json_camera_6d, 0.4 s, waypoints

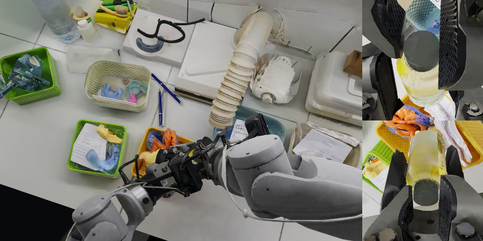R 39 78 709, -32 -1 95, 40 90 15, 18. L 30 76 749, 71 -49 50, 46 86 19, 35. Camera 891, 0 -26 -97
{"right": {"position": [0.039, 0.078, 0.709], "rotation": [0.858, -0.428, 0.285, 0.402, 0.904, 0.146], "gripper": 0.018}, "left": {"position": [0.030, 0.076, 0.749], "rotation": [0.525, -0.097, -0.846, 0.465, 0.865, 0.189], "gripper": 0.035}}

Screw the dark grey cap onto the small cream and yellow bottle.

{"right": {"position": [0.037, 0.077, 0.710], "rotation": [0.963, -0.087, 0.254, 0.075, 0.996, 0.055], "gripper": 0.000}, "left": {"position": [0.029, 0.075, 0.749], "rotation": [0.514, -0.102, -0.852, 0.475, 0.861, 0.183], "gripper": 0.000}}
